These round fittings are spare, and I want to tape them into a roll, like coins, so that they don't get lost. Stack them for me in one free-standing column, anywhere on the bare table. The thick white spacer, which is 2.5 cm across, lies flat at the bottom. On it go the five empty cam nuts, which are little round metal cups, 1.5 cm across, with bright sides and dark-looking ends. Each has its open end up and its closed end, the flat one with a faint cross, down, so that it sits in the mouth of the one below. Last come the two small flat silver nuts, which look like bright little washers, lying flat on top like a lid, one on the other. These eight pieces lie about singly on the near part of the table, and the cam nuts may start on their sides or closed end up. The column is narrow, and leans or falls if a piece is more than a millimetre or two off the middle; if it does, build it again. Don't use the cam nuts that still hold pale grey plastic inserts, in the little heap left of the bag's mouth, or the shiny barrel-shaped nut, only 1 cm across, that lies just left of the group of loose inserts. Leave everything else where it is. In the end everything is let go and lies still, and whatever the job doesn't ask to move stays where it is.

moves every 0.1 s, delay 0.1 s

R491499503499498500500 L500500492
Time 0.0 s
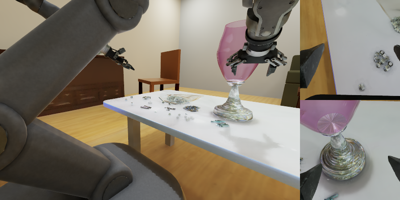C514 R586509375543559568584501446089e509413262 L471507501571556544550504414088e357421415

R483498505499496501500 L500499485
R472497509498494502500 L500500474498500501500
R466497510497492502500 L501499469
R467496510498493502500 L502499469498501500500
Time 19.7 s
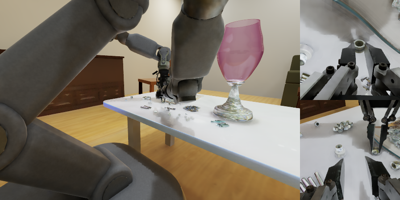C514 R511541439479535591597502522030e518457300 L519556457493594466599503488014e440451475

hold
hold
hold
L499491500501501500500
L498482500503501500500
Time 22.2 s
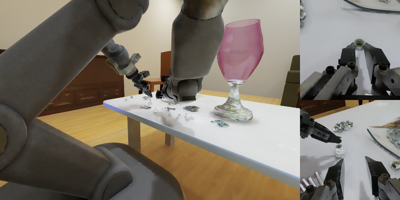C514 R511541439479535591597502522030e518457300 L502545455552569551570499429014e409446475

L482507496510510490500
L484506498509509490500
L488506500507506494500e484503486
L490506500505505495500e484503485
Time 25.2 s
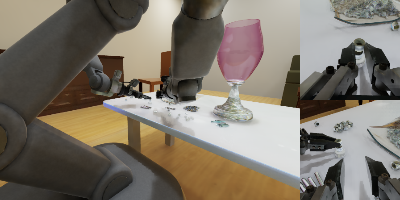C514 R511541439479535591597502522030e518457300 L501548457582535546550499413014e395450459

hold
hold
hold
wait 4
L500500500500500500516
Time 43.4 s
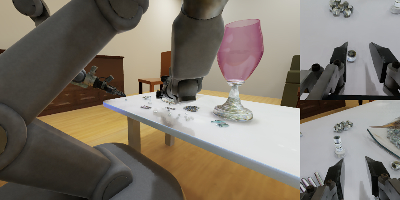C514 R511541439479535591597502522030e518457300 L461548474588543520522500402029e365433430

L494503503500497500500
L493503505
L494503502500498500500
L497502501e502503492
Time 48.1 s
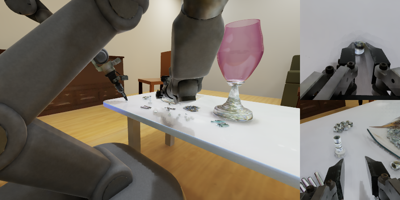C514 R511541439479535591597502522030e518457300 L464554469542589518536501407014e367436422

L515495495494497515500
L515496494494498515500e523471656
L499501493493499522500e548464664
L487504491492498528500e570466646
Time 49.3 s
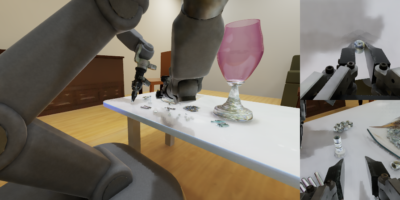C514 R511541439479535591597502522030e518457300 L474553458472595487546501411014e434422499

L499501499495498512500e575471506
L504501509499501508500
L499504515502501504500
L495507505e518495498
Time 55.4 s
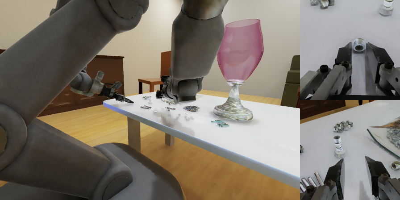C514 R511541439479535591597502522030e518457300 L475554458578544545550500414019e383441458

L501500500500500500494
L500500500500500500494
L500500500500500500495
L500500500500500500495
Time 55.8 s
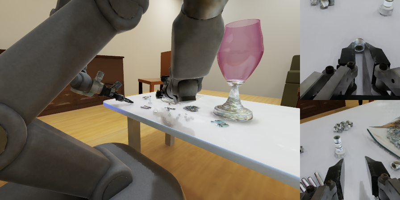C514 R511541439479535591597502522030e518457300 L475554458578544545550500413014e383442459

L500500500500500500495
L500500500500500500507
hold
hold
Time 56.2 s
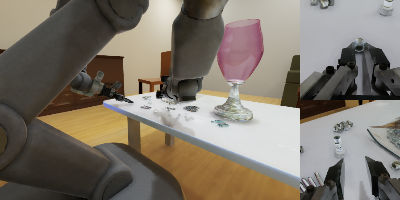C514 R511541439479535591597502522030e518457300 L475554458578544545550500413014e383441459

hold
L501491500499499501500
L501482500
L505482499495496506500
L509487498492493512500e489485505
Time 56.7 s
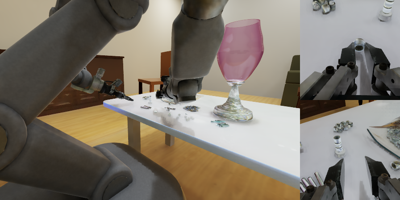C514 R511541439479535591597502522030e518457300 L474551458575548545552500414014e382439461

L517484497491492512500e491488503
L516484498490491511500
L514485498490491511500
L516484500490491511500
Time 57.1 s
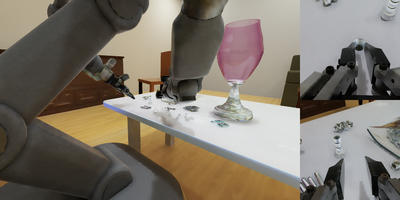C514 R511541439479535591597502522030e518457300 L477548457557568546561501421014e379434463

L517484500489492511500
L517485501489492510500
L517486501489491509500
L517488500489492510500
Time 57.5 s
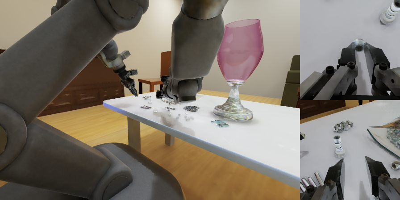C514 R511541439479535591597502522030e518457300 L481545457537584539571502429014e383436465

L517489502489492510500
L517490504489491509500e518518496
L516492504488491508500e519518495
L515493504488491508500
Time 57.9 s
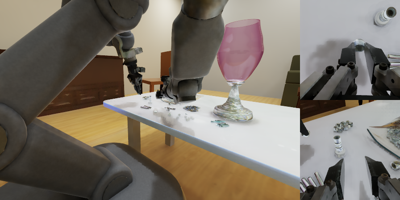C514 R511541439479535591597502522030e518457300 L485542455518595526579502438014e390442465

L513495506488491509500
L513497505488492509500
L513499507488492508500
L512500506487491508500e530503518
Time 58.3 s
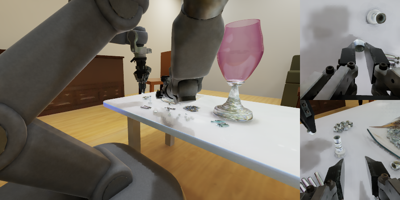C514 R511541439479535591597502522030e518457300 L490540454502600507585502448014e400448466

L511501507487490508500e530498523
L510501508488491508500
L509503505487492508500
L509503505487492506500e524494518
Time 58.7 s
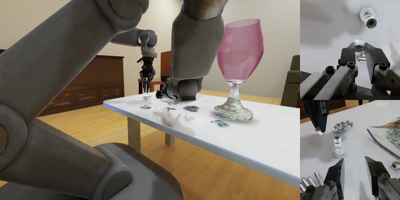C514 R511541439479535591597502522030e518457300 L494540453491598485591502458014e411449471

L506502507492494504500e517488521
L502503508494496505500
L503502501491495505500
L505502503491494504500e515491514
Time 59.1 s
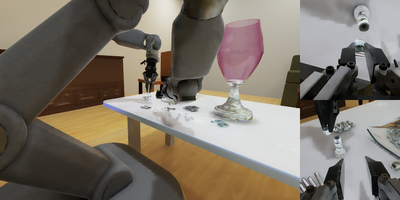C514 R511541439479535591597502522030e518457300 L497540453486594470594503466014e419447477

L504502504492495503500e513487518
L501503506494497503500
L499503504497498502500
L499502502
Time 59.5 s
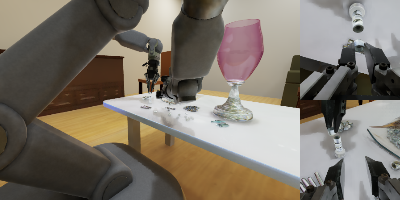C514 R511541439479535591597502522030e518457300 L499541454485590459596502471014e424445481

hold
Le502497504
L500502503
L501504507e504495506
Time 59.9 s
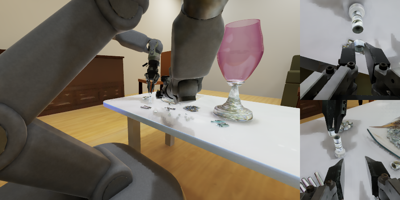C514 R511541439479535591597502522030e518457300 L499541454485590458596503472014e424445481

L502504507
L501503505
L500502501
L500502499e503491509
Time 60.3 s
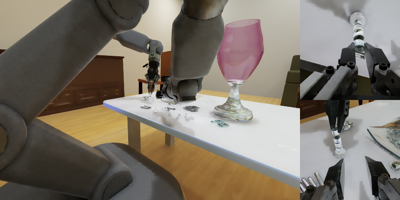C514 R511541439479535591597502522030e518457300 L500542456485590459596503472014e426443483

L500503499e504490511
L498504503
L499503501
L499503500
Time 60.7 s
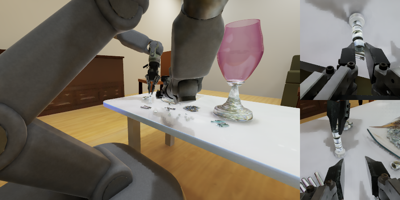C514 R511541439479535591597502522030e518457300 L500543456485590458596503472014e427441485

hold
Le501496504
Le501496504
hold
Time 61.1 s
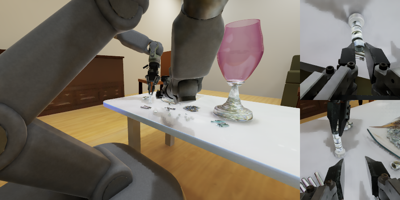C514 R511541439479535591597502522030e518457300 L500544455485590458596503472014e427441485

hold
hold
hold
hold
hold
L500499501
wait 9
L500500500500500500516
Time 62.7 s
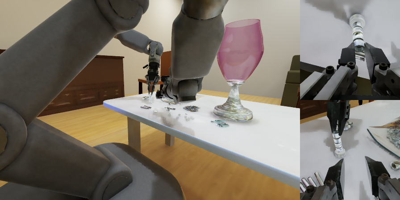C514 R511541439479535591597502522030e518457300 L500544456485590458596503472014e427440486

L500500500500500500516
L500500500500500500512
hold
hold
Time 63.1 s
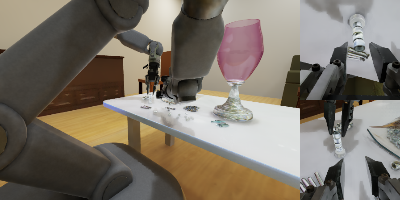C514 R511541439479535591597502522030e518457300 L500544456485590458596503472029e427440486

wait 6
R501498501497498500500 L500491503
R501497501494496499500 L501482505
R504492504490493496500 L503483508507504497500
R505490505487490495500 L503488508513508495500
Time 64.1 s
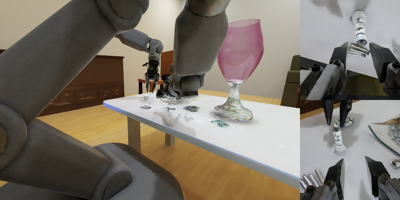C514 R511542438475542587597503526030e521456300 L499540458485591460596504471029e426439487

R506485508487489494500 L501491501514510494500
R507486507487489493500 L501493500514510493500e493487509
R505485508487489493500 L500494499514510493500e493486510
R506486508487489492500 L499494501514511493500
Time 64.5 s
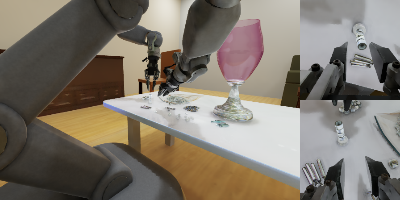C514 R513540438467563571592503540030e531455302 L500537462489598483592503460029e422435490

R505487509488489492500 L499494499513511492500
R505488508489488492500 L498495499513510492500
R505490508489487491500 L495496495513510492500
R506492508489487490500 L495496494512510491500
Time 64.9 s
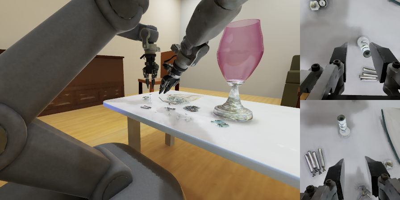C514 R515537439465579550584503554030e542456312 L500535465500600506585503448029e418432491

R505493509490487490500 L493498492511510491500e485493500
R504494509491486490500 L491498493511510491500e484493499
R504497508492485490500 L490499492511510491500
R504499507492485490500e516497541 L489500491511509490500
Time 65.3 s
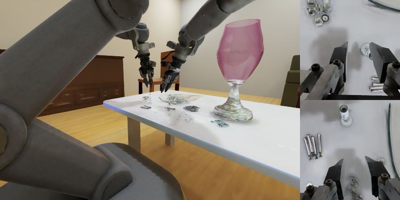C514 R517535440469590530572502569030e553455328 L498533466517596524578502437029e411429490

R504500506492485490500e511497540 L487501488510510490500
R502500507493485490500 L484502487510510490500
R504502506494485489500 L484502487509510489500
R503503505495484489500 L482504486509510490500
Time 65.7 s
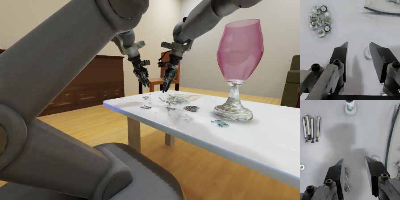C514 R519536441478597513556501583030e559453343 L495532464537586536568501427029e403428488

R503504505495484489500 L481504488509509490500
R503504505496483489500e502494532 L481506488508509489500
R503504505497483490500e500495528 L480506491508509489500
R501505503497484490500 L480507491508509489500e482500488
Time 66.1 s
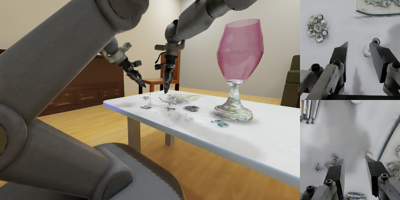C514 R521538442492600503535500594030e562449357 L491532460558571541558500418029e396426485

R503506503497483489500 L484506493506507492500e486501489
R501506503498483490500 L486507495504504495500
R502507503499483490500 L495502498502502497500
R503507502499483489500 L496504498
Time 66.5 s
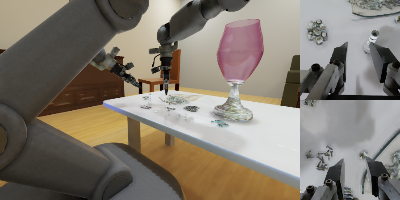C514 R523540443506600500512500599030e563447366 L486533458569560540551500414029e391426482

R502507502500483489500
R501507503501482490500
R502507501501482490500
R502507502502483490500
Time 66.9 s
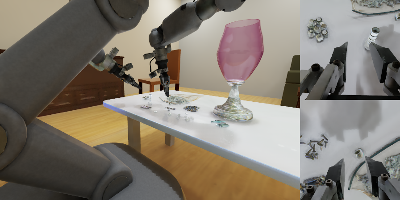C514 R525543444522598503487499599030e562445372 L486533458569560540550500414029e391426482

R501507502503483490500
R500507501503483491500
R499505500501489495500
R500504501502490495500
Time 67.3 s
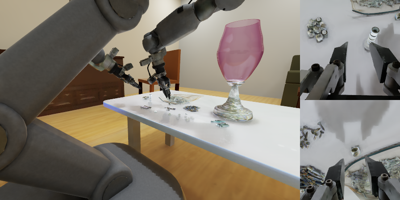C514 R527546444533594513465499594030e562443375 L486533458569560540550500414029e391426482

R501504504504486492500
R499504499502490495500
R498504498501493497500e498506493
R500502502503493496500e498507491
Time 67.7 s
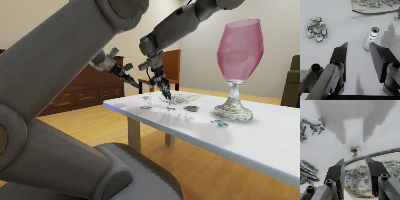C514 R528547446538590522451499587030e562443375 L486533458569560540550500413029e391426482

R498504497501496499500
R498502497 Le496500497
Le496500497
hold
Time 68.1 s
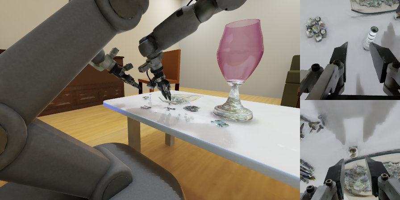C514 R528548445538589525447499585030e562444373 L486533458569560540550500414029e390426482

hold
hold
hold
hold
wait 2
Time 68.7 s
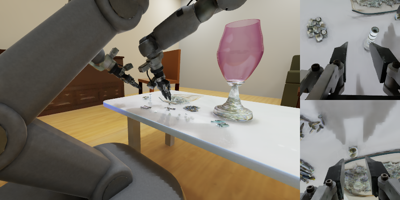C514 R528548445538589525447499585030e562444373 L486533458569560540550500414029e390426481

R502505501500499500500
R505510503500498500500
R506508501
R505508499
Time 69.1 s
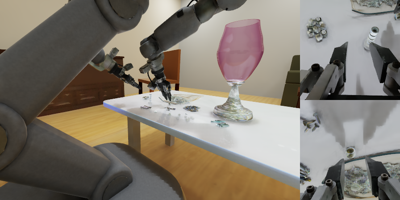C514 R529550447538589527446498584030e562444373 L486533458569560540550500414029e390426481

R502509500499499499500
R503509500e495507494
R501507501e495507493
R500508499
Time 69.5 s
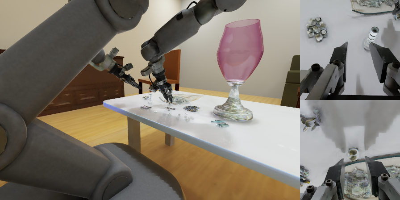C514 R530552447538589526444499583030e561446372 L486533458569560540550500414029e390426481

R502508500
R502507500
R500504501500499500495
R499502500500499500495
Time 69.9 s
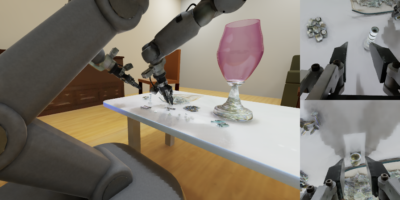C514 R531555447538589526445499583030e560447371 L486533458569560540550500414029e390426481

R499501500500500500494
R499501500500500500494
R499501499500500500494
R499501499500500500494
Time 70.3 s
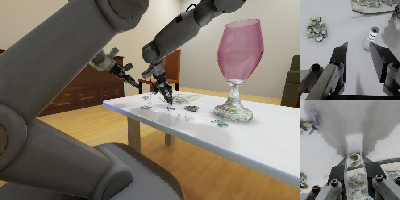C514 R531555447538589526444499583023e560447371 L486533458569560540550500414029e390426481

R499500500500500500494
R500500500500500500494
R500500500500500500494
R500500500500500500494
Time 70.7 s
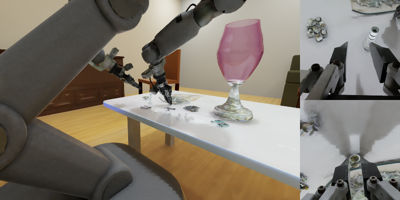C514 R531555447538589526444499583017e560447371 L486533458569560540550500414029e390426481

R500500500500500500495
R500500500500500500495
R500500500500500500495
R500500500500500500507
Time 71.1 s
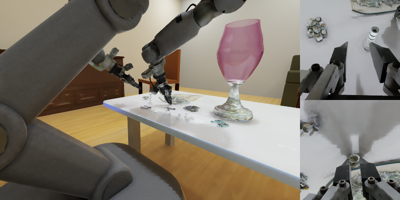C514 R531555447538589526444499583014e560447371 L486533458569560540550500414029e390426481

hold
hold
hold
R500491500500501501500
R499481500499502501500
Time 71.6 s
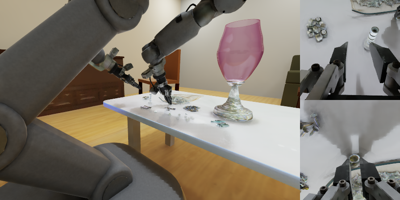C514 R531555447538589526444499583014e560447371 L486533458569560540550500414029e390426481

R498479502498508504500
R496482503497514507500
R496484503496516509500
R494484505497516510500
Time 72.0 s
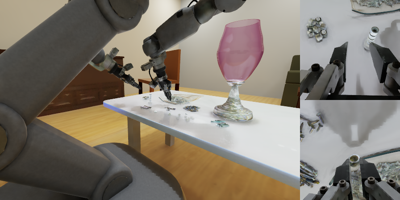C514 R529548446534593516457500590014e561446372 L486533458569560540550500414029e390426481

R495484505498517509500
R495485504497517509500
R494486503498516510500
R495486503499517510500
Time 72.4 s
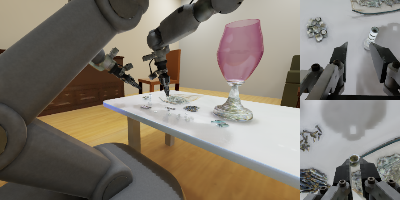C514 R526543446523597505479500598014e560446372 L486533458569560540550500414029e390426481

R496486500499517510500e507496497
R496486501499517510500e509495497
R499485503500516509500
R498486502501516510500
